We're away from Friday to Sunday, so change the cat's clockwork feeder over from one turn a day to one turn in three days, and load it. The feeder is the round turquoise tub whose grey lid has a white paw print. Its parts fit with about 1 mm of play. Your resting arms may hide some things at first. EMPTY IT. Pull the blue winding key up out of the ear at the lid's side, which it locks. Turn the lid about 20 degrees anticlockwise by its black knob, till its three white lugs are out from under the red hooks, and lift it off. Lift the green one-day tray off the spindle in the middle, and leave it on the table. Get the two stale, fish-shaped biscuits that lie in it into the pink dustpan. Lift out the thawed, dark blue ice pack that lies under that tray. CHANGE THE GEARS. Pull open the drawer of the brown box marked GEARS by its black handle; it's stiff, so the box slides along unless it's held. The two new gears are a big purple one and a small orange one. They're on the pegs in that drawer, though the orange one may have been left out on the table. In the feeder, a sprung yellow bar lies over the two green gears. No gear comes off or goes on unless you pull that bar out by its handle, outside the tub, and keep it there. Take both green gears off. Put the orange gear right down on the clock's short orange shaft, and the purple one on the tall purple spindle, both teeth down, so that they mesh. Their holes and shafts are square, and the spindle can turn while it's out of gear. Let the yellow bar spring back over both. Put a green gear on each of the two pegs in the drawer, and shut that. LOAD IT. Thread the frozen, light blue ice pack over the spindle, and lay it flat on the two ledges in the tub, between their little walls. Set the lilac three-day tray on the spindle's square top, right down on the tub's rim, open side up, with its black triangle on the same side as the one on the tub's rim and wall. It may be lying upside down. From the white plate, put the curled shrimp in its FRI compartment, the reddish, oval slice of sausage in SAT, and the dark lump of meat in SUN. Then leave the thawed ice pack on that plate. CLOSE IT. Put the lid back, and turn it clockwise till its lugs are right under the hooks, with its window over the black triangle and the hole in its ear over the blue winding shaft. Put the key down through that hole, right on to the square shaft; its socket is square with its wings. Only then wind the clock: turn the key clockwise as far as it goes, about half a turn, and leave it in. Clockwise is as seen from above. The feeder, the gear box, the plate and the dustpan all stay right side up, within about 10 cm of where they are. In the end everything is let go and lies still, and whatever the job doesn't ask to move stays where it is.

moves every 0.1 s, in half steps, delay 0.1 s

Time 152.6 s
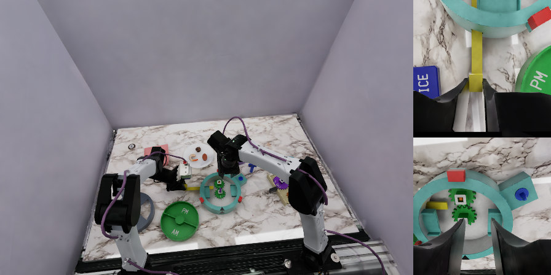C549 R518697362498594533600500506034 L472710353577564503504500400015

L488502497
L494502498
L494502499
L494502499
L494502499
L494502499
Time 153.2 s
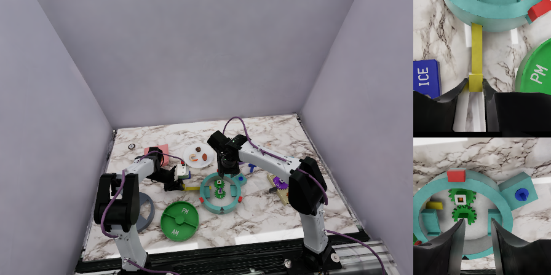C549 R518697362498594533600500506034 L470710353577564503504500400015

L494502499
L494502499
L494502499
L494502499
L494502499
L496502500
L496502500
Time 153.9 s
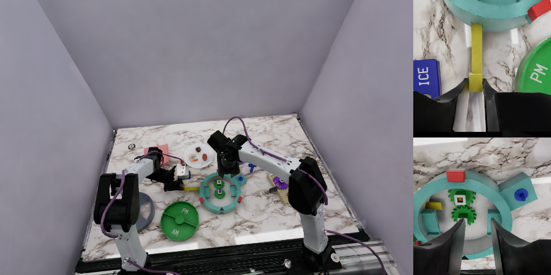C549 R518697362498594533600500506034 L470710353577563503504500400015

L496502502
L496502502
L498502502
L498502500
L498502500
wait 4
R470498499514500501500
R440496499526500500500
R438514499528500500500
R450530504526502500500
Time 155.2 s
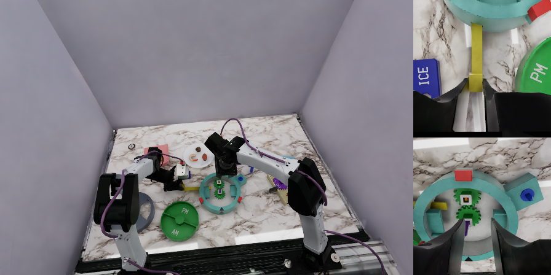C549 R514697360497593537600501507034 L470710353577563503504500400015

R481534516518506500500
R502524526512510497500
R504510528510508499500
R506506523508508497500
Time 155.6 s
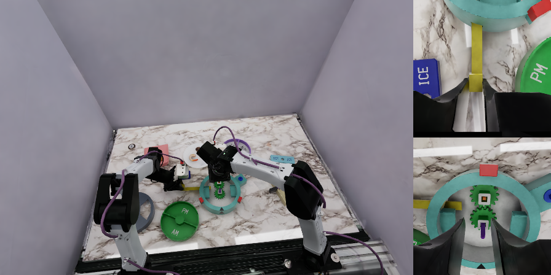C549 R508700358495590543600501509034 L470710353577563503504500400015

R508508519506506497500
R511510517504506496500
R509510513502504496500
R507510509
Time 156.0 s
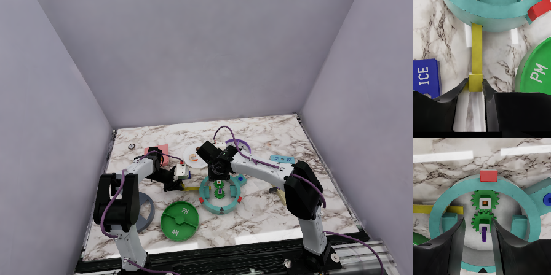C549 R508699360495589546600502507034 L470710353577563503504500400015

R506512504
R502512500
R500512498
R500510498
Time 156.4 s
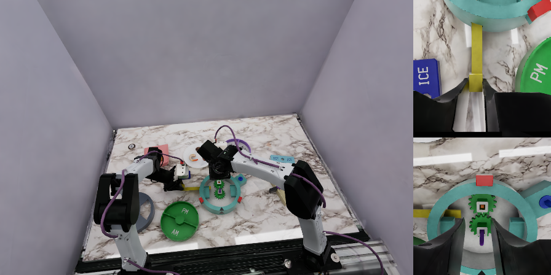C549 R509700361497588547600501506034 L470710353577563503504500400015

R500506498
hold
hold
hold
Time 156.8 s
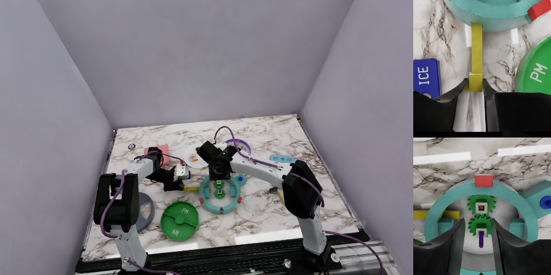C549 R509701361497589546600500506034 L470710353577564503504500400015

R498514500
R498530504502502502500
R498542502
R500546502
R498540506
R493532507
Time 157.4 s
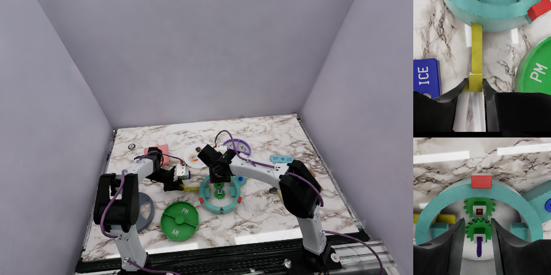C549 R510707360498589546600499506034 L470710353577564503504500400015

R493530507502500502500
R496532504
R498524502
R500516500
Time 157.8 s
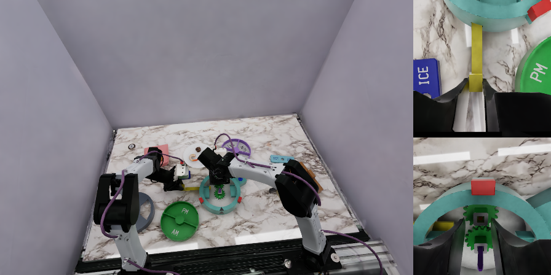C549 R509711361498589546600500505034 L470710353577564503504500400015

R498504502
R498500504
hold
hold
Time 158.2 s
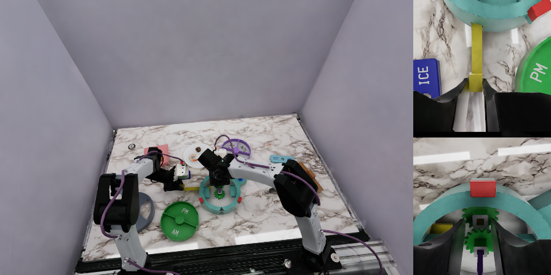C549 R509712361498589546600500505034 L470710353577564503504500400015

hold
R500502500500500500474
R500502498500500500474
R500502498500500500481
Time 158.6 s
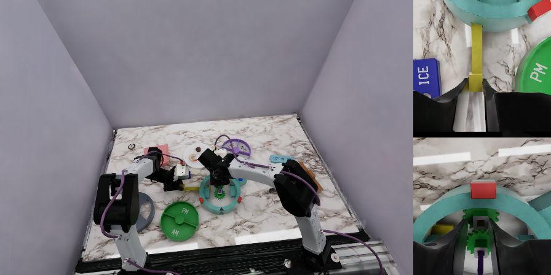C549 R509712361497588547600500505023 L470710353577564503504500400015

R498502498500500500490
R498502498500500500490
R498502498500500500490
hold
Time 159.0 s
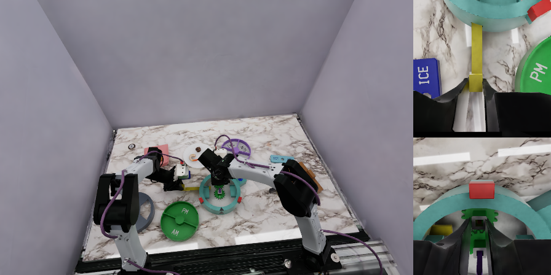C549 R509712361498588547600500505018 L470710353577564503504500400015

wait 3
R500490498
R500478500
R500466500
R500456500
R500444500
R500436500
R502430500
R500426500
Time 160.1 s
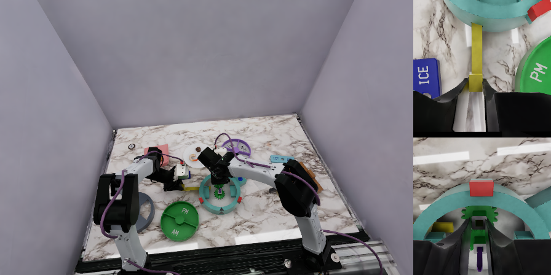C549 R510710361499589546600499505018 L470710353577564503504500400015

R502418500
R504412500
R508386505508504503490
R513362507514508505490
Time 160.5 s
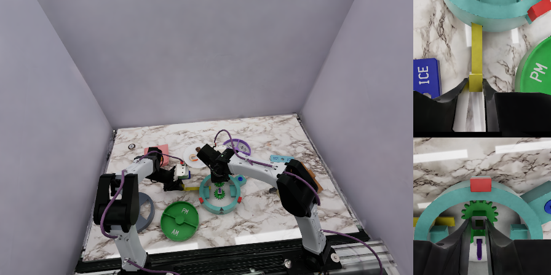C549 R510706361500590545600498505018 L470710353577564503504500400015

R525318514524516506490
R541288519532524505490
R564272529538532501490
R586276533542538498490
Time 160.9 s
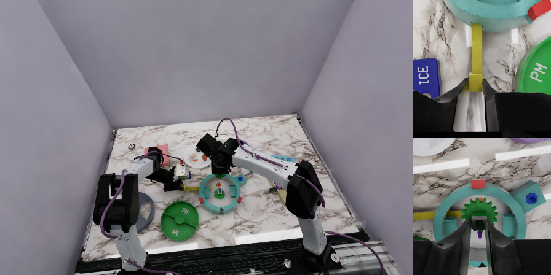C549 R511687364501585552600500498018 L470710353577564503504500400015

R619304538541548491490
R645326544539554487490
R676378559529564486490
R693420568521570486490
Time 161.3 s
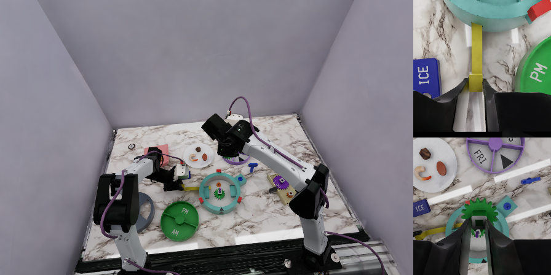C549 R521662372513574566598502479018 L470710353577564503504500400015

R687490564505570492490
R672532559494566499490
R635578547485556509490
R605616537479548512490
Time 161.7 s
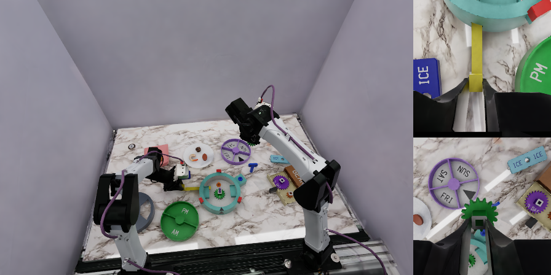C549 R548661384537572559584501446018 L470710353577564503504500400015

R566634528476538518490
R536634523480530524490
R518620522486524527490
R510610519490520527490
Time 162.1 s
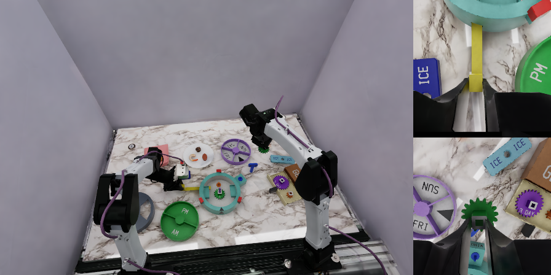C549 R563682388545580540571495430018 L470710353577564503504500400015

R506600519494518524490
R502600518496514522490
R501592516496512520490
R501584516497510518490
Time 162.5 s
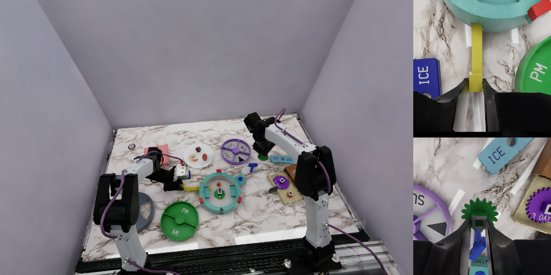C549 R566699389542585531565496424018 L470710353577564503504500400015

R497564516499508514490
R495550512501506510490
R493540507501502508490
R494536505501502506490
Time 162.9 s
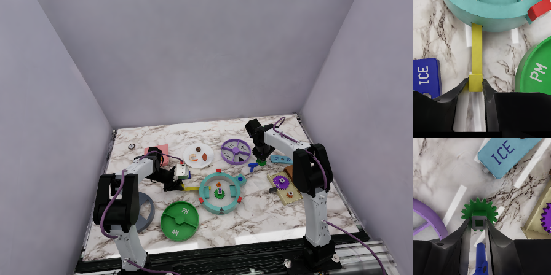C549 R566711391539588528562498422018 L470710353577564503504500400015

R494522503
R496512504
hold
hold
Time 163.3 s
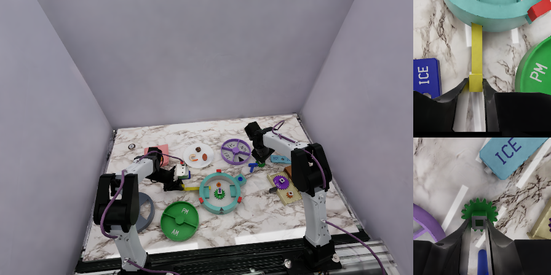C549 R566714391538588529562499421018 L470710353577564503504500400015

R498502500500500504515
R498502498498500504515
R500500496498500504514
R500498496
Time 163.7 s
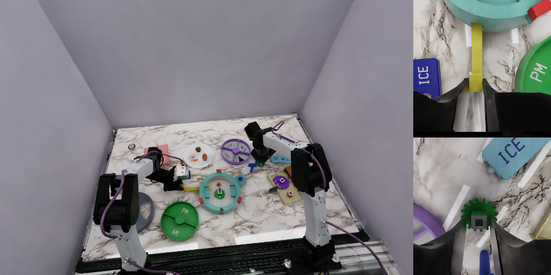C549 R565715391537588530562500421032 L470710353577564503504500400015

R502498498
R502498498
R500496498
R500476498
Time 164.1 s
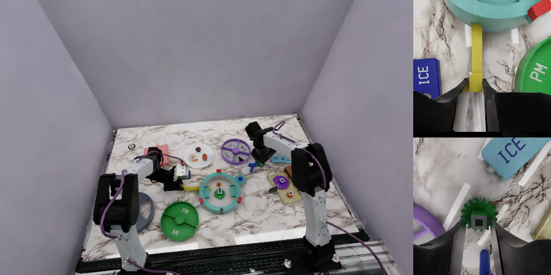C549 R565715391536589529561501421032 L470710353577564503504500400015

R502454496
R505430488500504498500
R509408487502508500500
R526390458506520501500
R542376429508532501500
